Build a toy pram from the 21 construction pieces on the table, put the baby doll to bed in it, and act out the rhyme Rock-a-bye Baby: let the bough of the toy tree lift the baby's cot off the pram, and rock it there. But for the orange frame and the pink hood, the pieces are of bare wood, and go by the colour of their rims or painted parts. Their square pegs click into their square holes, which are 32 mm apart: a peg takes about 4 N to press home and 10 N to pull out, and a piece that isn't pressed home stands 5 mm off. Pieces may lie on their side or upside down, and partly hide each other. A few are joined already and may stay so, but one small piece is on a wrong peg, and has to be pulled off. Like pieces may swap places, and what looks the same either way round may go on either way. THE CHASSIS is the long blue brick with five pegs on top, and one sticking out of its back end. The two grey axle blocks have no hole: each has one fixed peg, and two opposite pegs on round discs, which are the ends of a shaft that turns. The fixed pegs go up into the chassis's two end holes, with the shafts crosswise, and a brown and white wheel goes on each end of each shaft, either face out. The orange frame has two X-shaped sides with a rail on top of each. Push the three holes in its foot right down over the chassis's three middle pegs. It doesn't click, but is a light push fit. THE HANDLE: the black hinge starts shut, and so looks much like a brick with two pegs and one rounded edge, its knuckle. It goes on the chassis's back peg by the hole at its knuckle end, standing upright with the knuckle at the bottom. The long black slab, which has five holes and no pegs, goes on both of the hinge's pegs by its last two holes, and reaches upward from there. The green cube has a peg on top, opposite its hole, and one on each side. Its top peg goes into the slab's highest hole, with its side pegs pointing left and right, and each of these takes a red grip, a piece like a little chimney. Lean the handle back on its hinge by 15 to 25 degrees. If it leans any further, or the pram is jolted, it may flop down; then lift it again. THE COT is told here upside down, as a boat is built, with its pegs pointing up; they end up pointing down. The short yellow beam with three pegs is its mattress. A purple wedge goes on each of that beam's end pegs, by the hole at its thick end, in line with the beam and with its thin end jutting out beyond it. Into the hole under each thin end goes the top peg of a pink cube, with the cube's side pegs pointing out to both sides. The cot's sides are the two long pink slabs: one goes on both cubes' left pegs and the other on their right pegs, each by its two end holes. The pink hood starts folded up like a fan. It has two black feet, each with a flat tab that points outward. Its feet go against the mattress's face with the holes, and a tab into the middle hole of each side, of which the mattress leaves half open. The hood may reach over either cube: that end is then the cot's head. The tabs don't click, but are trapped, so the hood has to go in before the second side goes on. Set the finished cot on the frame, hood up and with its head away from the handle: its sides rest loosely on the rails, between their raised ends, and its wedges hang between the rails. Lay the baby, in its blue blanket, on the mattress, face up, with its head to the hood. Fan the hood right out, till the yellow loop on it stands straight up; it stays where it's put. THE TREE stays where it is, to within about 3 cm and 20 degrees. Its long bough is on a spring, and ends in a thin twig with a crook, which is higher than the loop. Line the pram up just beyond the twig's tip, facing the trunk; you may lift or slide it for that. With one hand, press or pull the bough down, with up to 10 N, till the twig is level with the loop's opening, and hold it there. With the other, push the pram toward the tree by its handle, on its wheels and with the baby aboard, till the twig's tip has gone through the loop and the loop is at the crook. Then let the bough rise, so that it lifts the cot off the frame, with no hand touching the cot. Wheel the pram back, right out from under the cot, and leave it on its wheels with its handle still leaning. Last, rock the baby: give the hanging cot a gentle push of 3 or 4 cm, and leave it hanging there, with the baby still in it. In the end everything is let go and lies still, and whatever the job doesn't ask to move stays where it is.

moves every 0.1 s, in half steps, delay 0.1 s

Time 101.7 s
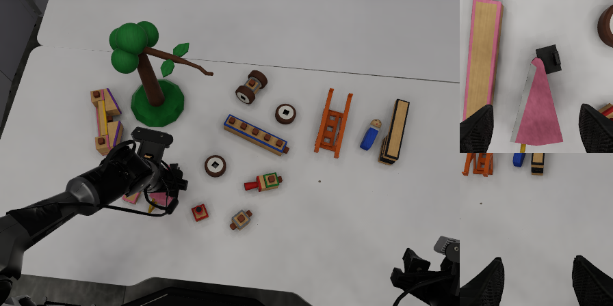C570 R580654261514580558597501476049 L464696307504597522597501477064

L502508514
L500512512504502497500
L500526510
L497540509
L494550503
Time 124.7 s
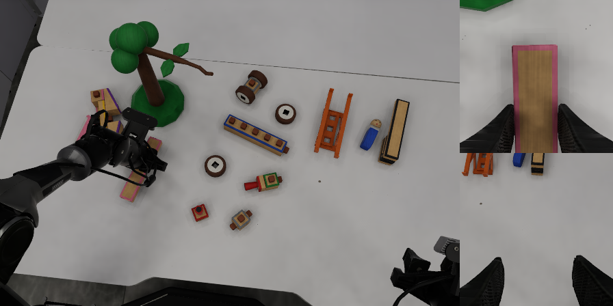C570 R580654261514580558597501476049 L453709323509597523592500461031

L500488500
L500488500
L500488500
L500492500
hold
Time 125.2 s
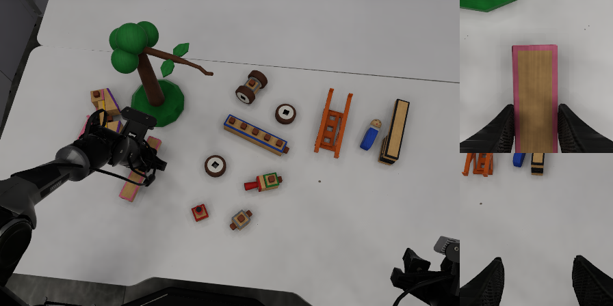C570 R580654261514580558597501476049 L453707323509597524592500462031

hold
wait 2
L496480490
L493458483
L472444464502496500490
L453442449502492500490
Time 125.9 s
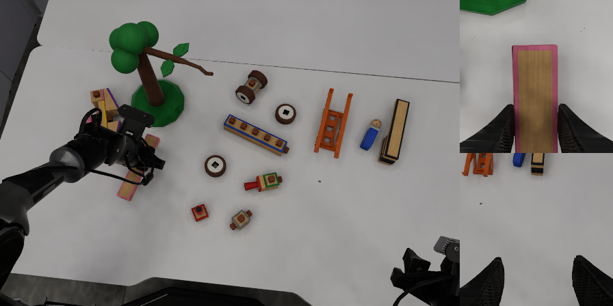C570 R580654261514580558597501476049 L452702323510596525592501462031

L427448473498474500490
L408452507494460501490
L396460549492448501490
L393460578492444503490
L394470596492444503490
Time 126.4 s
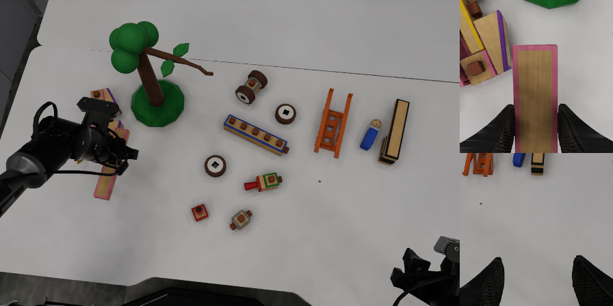C570 R580654261514580558597501476049 L438690324505596527599500483031

L394486600490448504490
L413508603492458503490
L432524608496470503490
L461540599498482502490
L482552588500490502490
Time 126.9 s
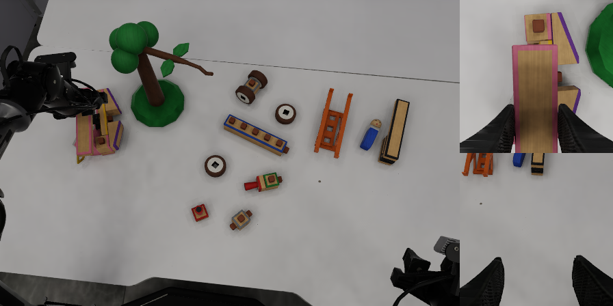C570 R580654261514580558597501476049 L421687346496597525599500514031

L499556555
L509558531498500500490
L508542513
L506524509
L501512508
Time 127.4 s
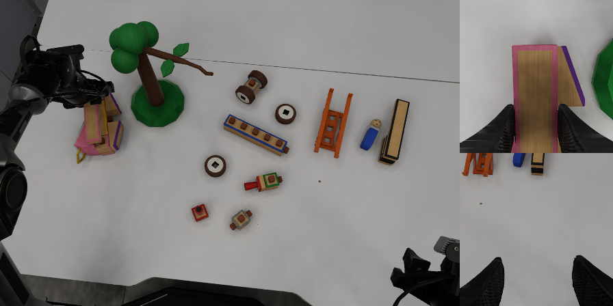C570 R580654261514580558597501476049 L421695355495597524599501517031

L499510506
L499512506
L499510506
L499510504
L500506502
hold
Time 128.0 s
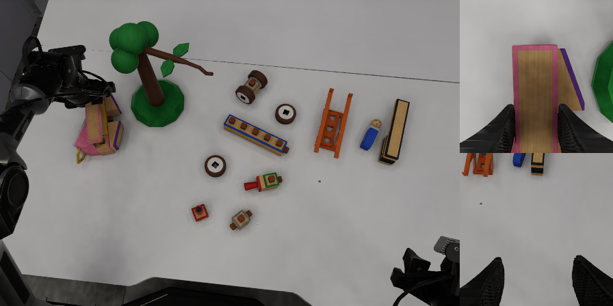C570 R580654261514580558597501476049 L421696356495597525599501517031

hold
hold
L500508498500498500490
L502514498
L502514498498496500490
L503518493
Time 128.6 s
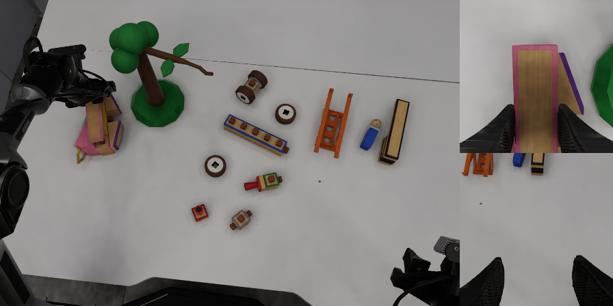C570 R580654261514580558597501476049 L421697356495596526599500517031

L503522491496494501490
L503518491
L503518491
L501518492
L501514492
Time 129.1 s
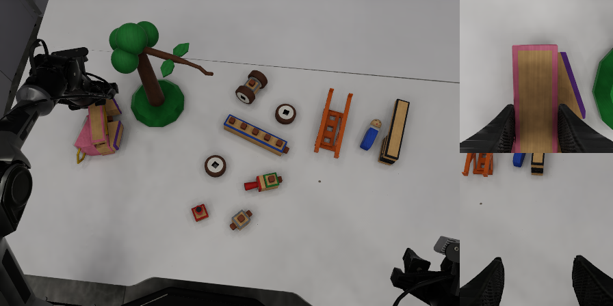C570 R580654261514580558597501476049 L421699356494597525598501519031

L501510492
L501508492
L501506494
L501506494
L499504496
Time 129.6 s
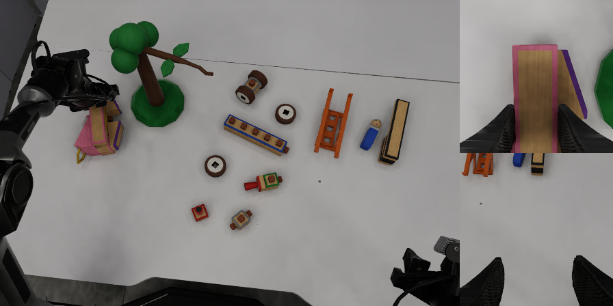C570 R580654261514580558597501476049 L421700356494597525598501519031

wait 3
L500502500
L502504500
L498506498500498498490
L496506499
L496508499
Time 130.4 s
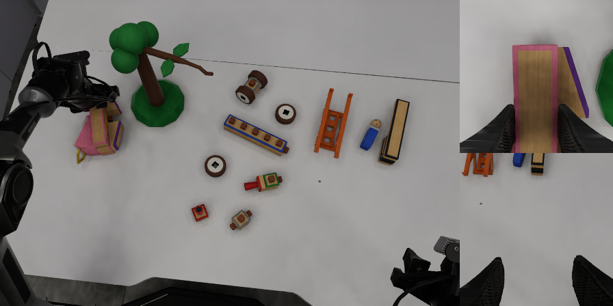C570 R580654261514580558597501476049 L421701355494597524598501520031

L496510499
L497516496496498501490
L497520492
L496524488494498501490
L496530486492498499490
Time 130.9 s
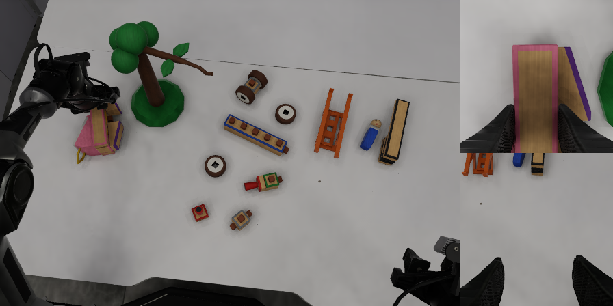C570 R580654261514580558597501476049 L421702355494597524598501520031

L495536485490498500490
L497542480488500500490
L496548476486500500490
L498554474484500501490
L497558470484500501490
L499562468482500501490
L499564466480500501490
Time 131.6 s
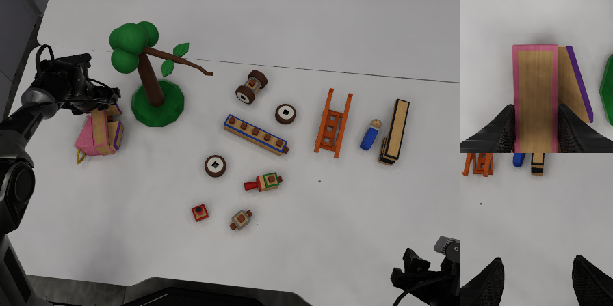C570 R580654261514580558597501476049 L421704355494597524598501520031

L498570462480500501490
L497576458478500502490
L499584456476500502490
L499588454474500502490
L498592452474500502490
L498598448472500502490
L497606444470500503490
L497612442468500501490
L496616438468500501490
L498612439468500501490
L496614438468500501490
L495622434466500501490
L497628430464500502490
L497626430464500502490
L495626430464500502490
L495626430464500502490
L495626430464500502490
L495626430464500502490
L495626430464500502490
L495626430464500502490
L495626430464500502490
L495626432464500504490
L495626430464500502490
L497624430464500502490
L497626432464500502490
L495626430464500502490
L500500500500500500490
hold
L500524488494500501490
L500524488492500499490
L500524486492500499490
L500522486492500501490
L500520486492500501490
L500520486492500499490
L500520486492500499520
L500520486492500499520
L500520486492500501513
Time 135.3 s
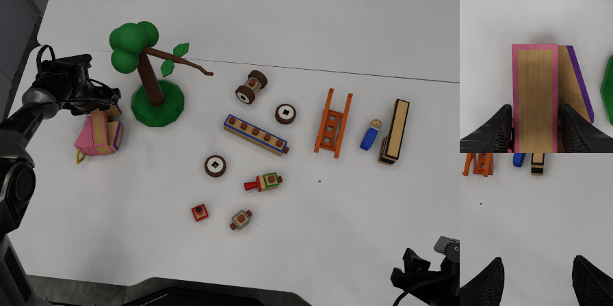C570 R580654261514580558597501476049 L421704355494597523598502520042

L498512488
L498510490
L500510490
L499510492
R485500521498486500506 L504494475
R470502543494472501506 L508480458
R456504568492456503500 L511466440
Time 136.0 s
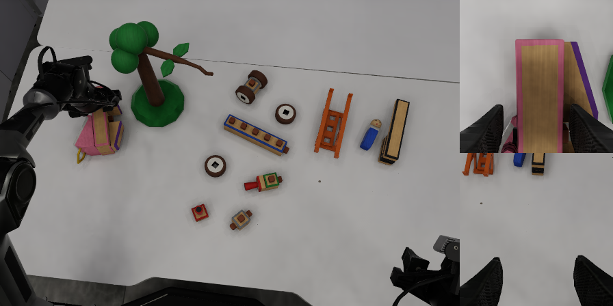C570 R579654262512581557598501478053 L422705353494597522598502520049

R447504584493448505500 L512450435
R435510602495438505500 L514428421504502499500
R427516615495432507500 L513412407508504499500
R421526624499428506500 L508410387510506498527
R417534629503426508500 L506414375510506498527
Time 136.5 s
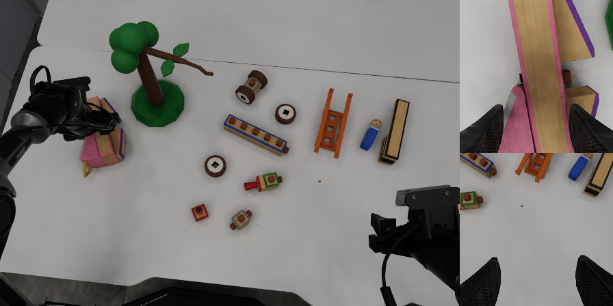C570 R568657281488585551598504517055 L424698334494598517598503518055

R415546629508430509500 L503430366510508498515
R415552627512434510500 L500444362510508498500
R416564623514440510500 L498464359508512499500
R418572619516442510500 L498476359508514499500
R418584610518448509500 L506488373504528501500
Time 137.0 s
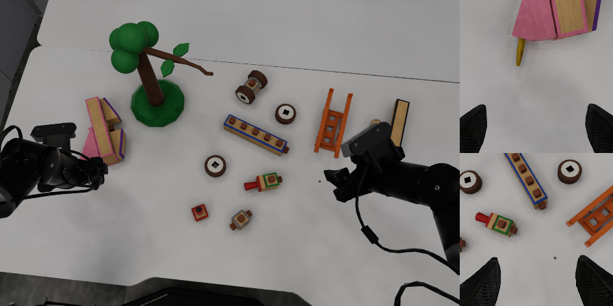C570 R552669307460582542580508560055 L424689303495598518599503512075

R421592604520452509500 L515496388502540502500
R425598591520458509500 L534488446497558505500
R430600582519464507500 L552478496493570507500
R440596566519470505500 L577468552493578507500
R446590557517474503500 L595466586493580505500
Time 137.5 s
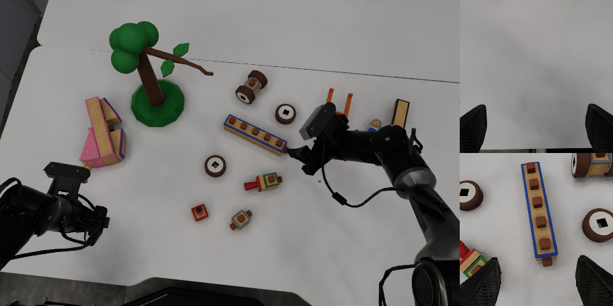C570 R537689326444575536557504582055 L429689286496599512597507478075

R456576541513482504500 L612474604493580505500
R460562531509488503500 L622480606494578503500
R474536516507494503500 L634494600494576501500
R483514509 L638502593496572499500
R493500505 L643514582496570499500
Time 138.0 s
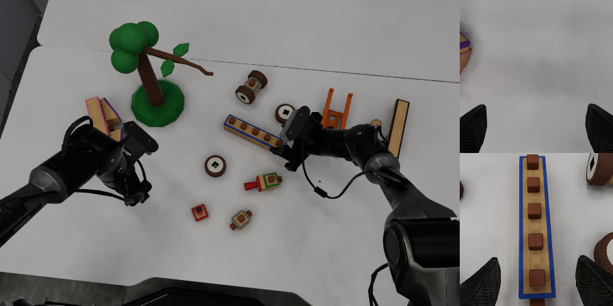C570 R530704333440572535549498587055 L451689304495600505571507430075

R494498503 L646522574496568499500
R494498501 L645530560497564496500
R496498499 L642536550497562494500
R496498499 L627536534499554494500
L616536526499548494500
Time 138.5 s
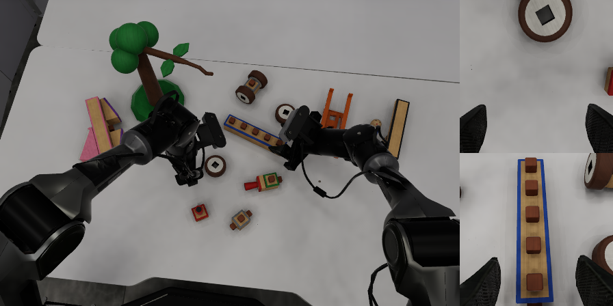C570 R530704334440571536549497587055 L479699316495600501533502406075

L586532517501536494500
L563530512501526494500
L538512510503514493500
L527494514505506491500
L523480515507502491500
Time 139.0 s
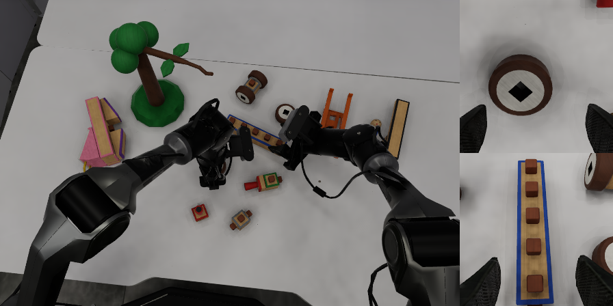C570 R530704334440571536549497587055 L490710317493600497513498401075

L521474517509500491500
L521474517509500491500
L521476515507500491500
L516478512507500491500
L511484508505500493500
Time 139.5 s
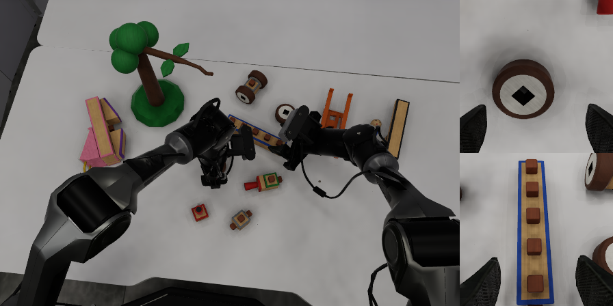C570 R530703334439571536549498587055 L491709318494600499512499401075

L507488505
L502492502
L500496500
hold
hold
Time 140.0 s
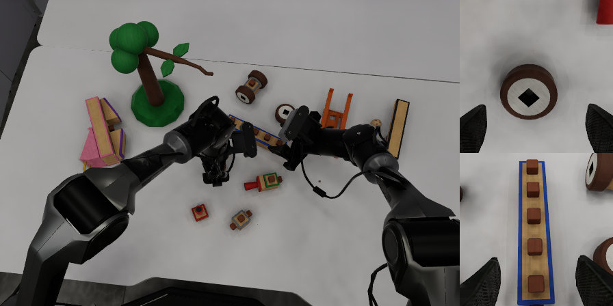C570 R529703334439571536549498587055 L493707319497600501512501401075

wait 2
R494508503496498501500 L498506502498500500500
R486516504494498503500 L497510509496502499500
R485520506493498505500 L498514511
R485520505493498505500 L498516514495502497500
R483522509 L496530511
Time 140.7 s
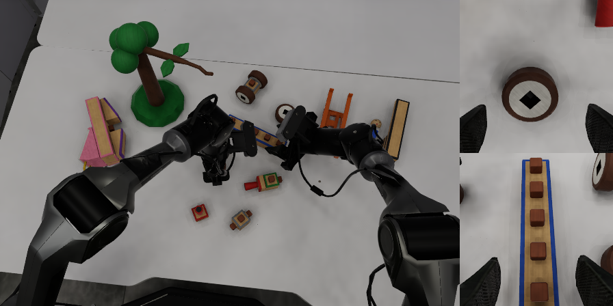C570 R528706334438571533547501588055 L493707319499600500511500401075

R482526511 L497542509
R482526513 L497546507
R484524513 L494548503
R490518514 L492540501
R494514515 L492534501
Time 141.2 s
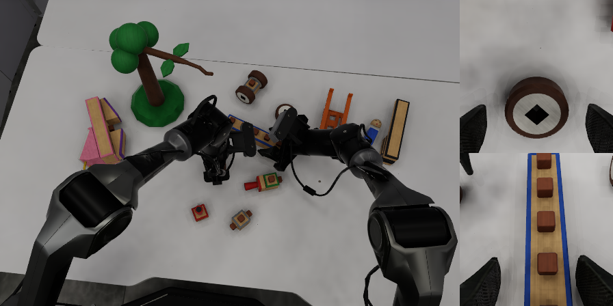C570 R524711335436570530546505589055 L494712321500600500510500401075

R500506514 L492526499
R504502514 L490520500
R506498511504504497465 L490518500499498504465
R506498511504504497465 L492516499499498504465
R506500509504502497478 L492516499499498504478
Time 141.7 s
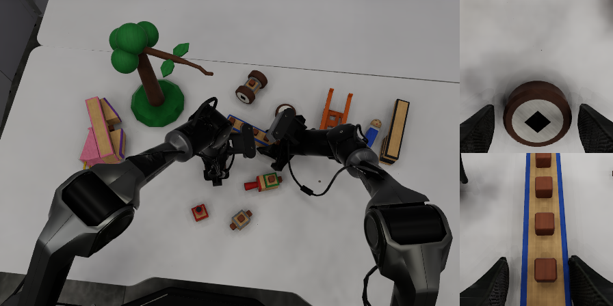C570 R523713335436570530546505588037 L494714321500600500510500401057

R504500510504502497488 L492516499499498504490
R503500508504502497488 L492514499498500502490
R503498508504502497488 L492514499498500502490
R503492506 L492506499
R503486504 L492498499
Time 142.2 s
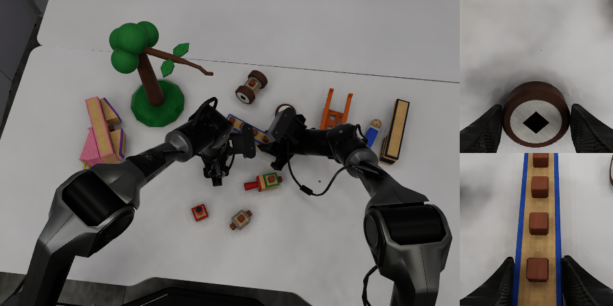C570 R523713336436570531547504588032 L494714321500600500510500401051

R503472504 L495484497
R502460502 L497472496
R500448502 L497460496
R498442500 L500448498
R498454498 L504450501
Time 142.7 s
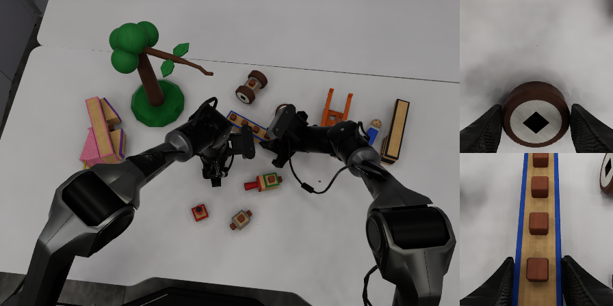C570 R524709337438571533548501588032 L493714320499600498510498401051

R495470495 L507456505
R495482493 L507466505
R495486493 L507472505
R495486493 L507472505
R495486493 L507476505
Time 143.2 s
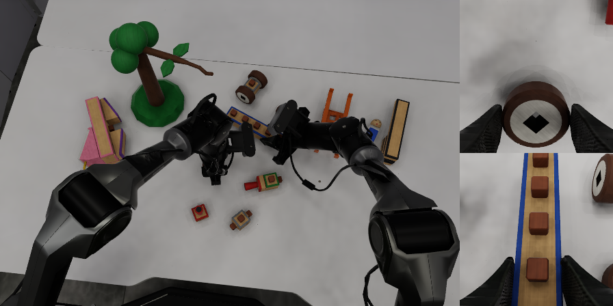C570 R524706337438571533548501588032 L493710320499600498510498401051

R497488494 L504484501
R498492498 L502494500
R500496500
hold
hold
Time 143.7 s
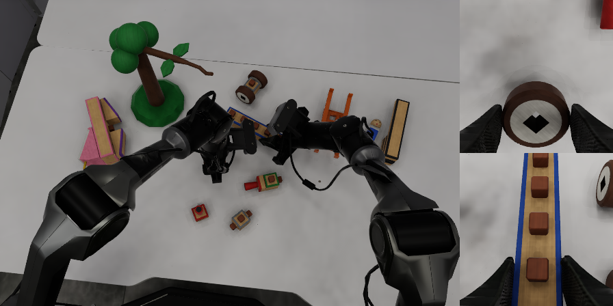C570 R523704337437571532547503588032 L493708320500600499510499401051

hold
L487480508506498501490
L474458516510494500490
L444440529526490498490
L415434540538488498490
R502482489497504496490 L391430540552488494490
R505466479492508491490 L379426540559488491490
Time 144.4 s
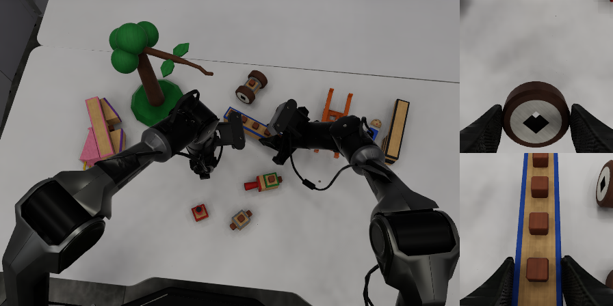C570 R523704337437571532547502588032 L485697323500599513514513402051

R515458455489518480490 L376426520564496484490
R520464434485528470490 L377428503568502479490
R532466420492538465490 L399444476564514471490
R538462419498544464490 L420458458561522466490
R539458429511546470490 L467482445548532458490
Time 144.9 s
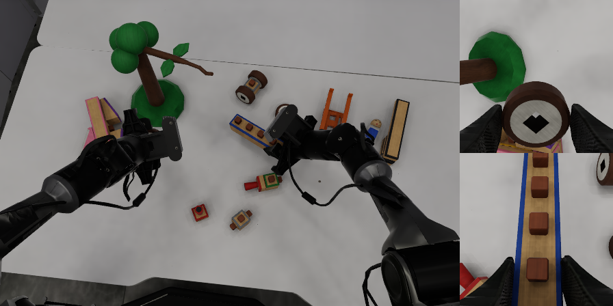C570 R526694325453582534559500580032 L459682323511584554519551416051

R537456437519544477490 L504498435535542454490
R521464452526538488490 L539512427516548451490
R504472463530532495490 L560518419504550449490
R476486474529522505490 L565520413490548449490
R454498479527514514490 L561518411480544453490
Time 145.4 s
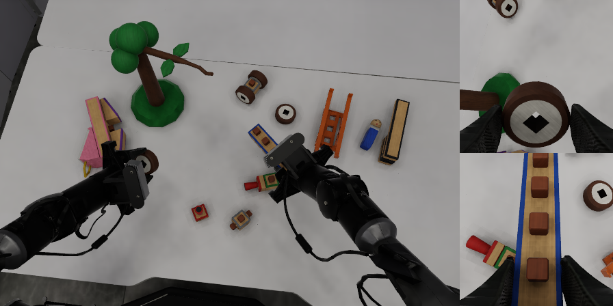C570 R530686311476582552577484561032 L460682310550563559515561422051

R425512476520502523490 L551516417475536457490
R404520469513494530490 L542518418472532464490
R391528455504484536490 L532514424471528470490
R388538443496480537490 L525510429472524474490
R403544441489482532490 L516508449479516481490
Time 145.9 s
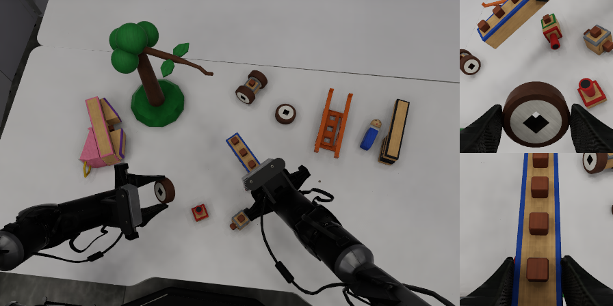C570 R516689305466572560580490559032 L469683296576554537509548413051

R418544440486482527490 L509510468486508488490
R446542456490486516490 L503510483491502493490
R465540471496492511490 L502508488491502495490
R479528483499496506490 L500508490493500497490
R487516492 L502508489493500497490
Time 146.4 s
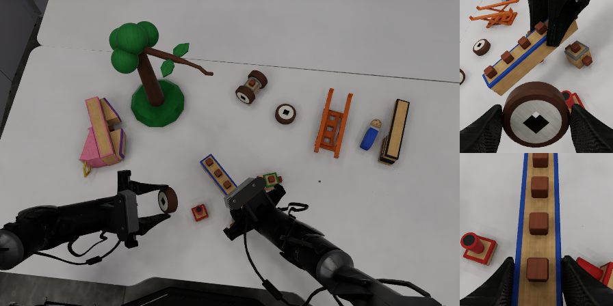C570 R504696297453571552577503564032 L471683292580551531507543410051

R491508495 L503508491493500497490
R491506495 L501504496
R491508495
R491508495
R493506495
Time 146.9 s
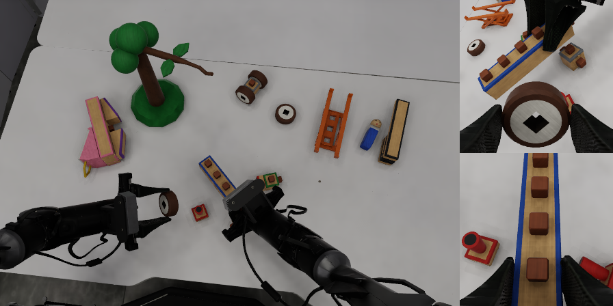C570 R504697296452570553577504564032 L471684291581551529507540409051

R495504495
hold
hold
hold
hold
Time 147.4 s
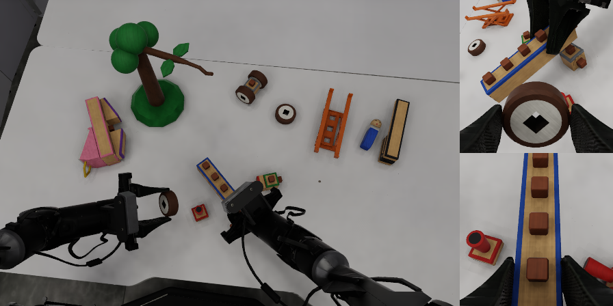C570 R503698296451570552576504565032 L471684291581551529507540409051

R500508498
R500512498
R500512498
R500512498
R497514496
R497514496500500498490
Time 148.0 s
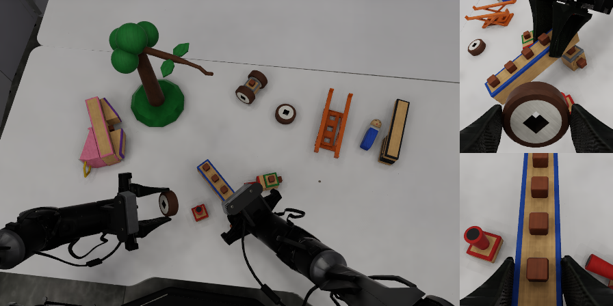C570 R503700295451570552576504565032 L471684291581551529507540409051

R498512498
R500510500
R500506502
hold
hold
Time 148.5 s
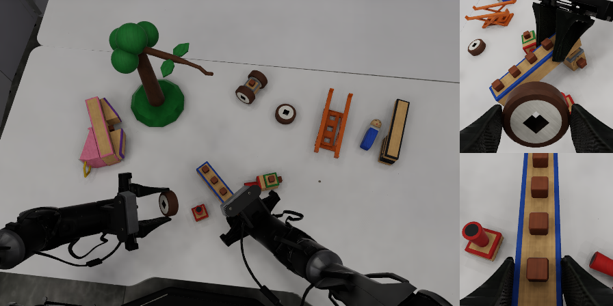C570 R502702295451570552576504565032 L471684291581551529507540409051

hold
R502506502
R504510501498502500490
R504512501
R504516499
R507524495
R513530490493502495490
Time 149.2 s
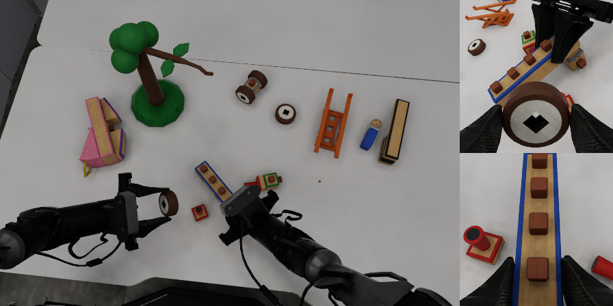C570 R501702295450569553576505565032 L471684291581551529507540409051

R516536485491502491490
R520542483488502490490
R523548480486500488490
R525552478486500488490
R528556475484502486490
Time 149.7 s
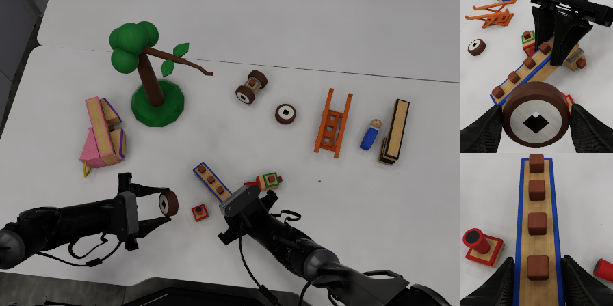C570 R501702296449568553576505565032 L471684291581551529507540409051

R532562473481502485490
R535566468481504483490
R539570465479504481490
R540576461476502479490
R540578461476502479490
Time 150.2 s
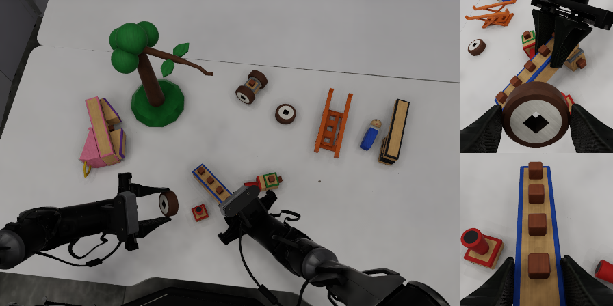C570 R501703296449567554575505565031 L471684291581551529507540409051

R542580459474502478490
R546586456474502476490
R549592452472502474490
R551596449470504474490
R554600445467504473490
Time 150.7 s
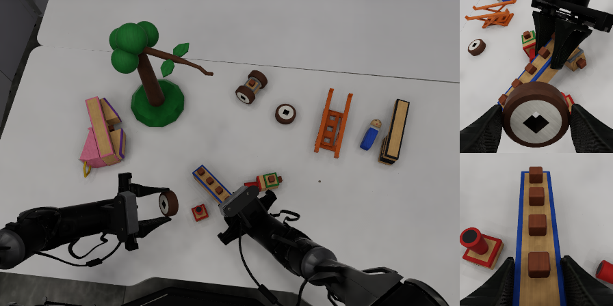C570 R500704296449567554575505566031 L471684291581551529507540409051

R556598444467504473490
R556592444472502474490
R556590444476502477490
R556590444468502479490
R556592446460504478490
